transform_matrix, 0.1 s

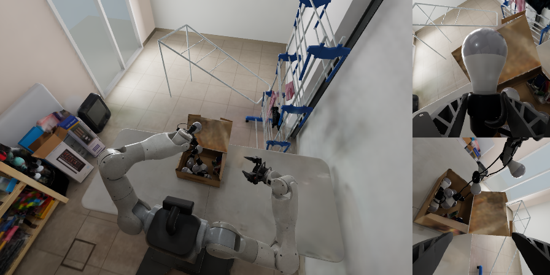R 405 -260 427, 50 71 -49, 63 9 77, 82. L 520 93 440, 68 2 -74, -33 -88 -33, 40. Camera -139 -166 1412, 56 14 -82, 24 -97 0
right matrix: -0.591 0.635 0.498 0.405 0.694 0.086 0.715 -0.260 0.411 0.768 -0.491 0.427; gripper: 0.082
left matrix: 0.658 -0.331 0.676 0.520 -0.469 -0.883 0.023 0.093 0.590 -0.332 -0.736 0.440; gripper: 0.040

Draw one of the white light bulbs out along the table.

left matrix: 0.629 -0.297 0.719 0.523 -0.444 -0.896 0.019 0.095 0.638 -0.331 -0.695 0.472; gripper: 0.000
